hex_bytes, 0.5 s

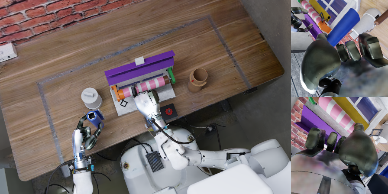R -26 1104 363, -39 72 57, 24 68 -69, 58, tips 38 -128 243, 39 -198 244, 32 -140 150, 53 -143 142, 67 -149 120. L -214 1146 248, 67 0 75, -75 2 67, 37, tips -8 143 239, -8 192 238, 4 149 142, 22 153 132, 41 163 118. Camera 1357, 0 95 30, 100 0 0

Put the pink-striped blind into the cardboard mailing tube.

8038139717D081F8085DC8008008008008008008008008008008008008008008007F7804803800800800FFF800800800800800800800800800800800800800800800
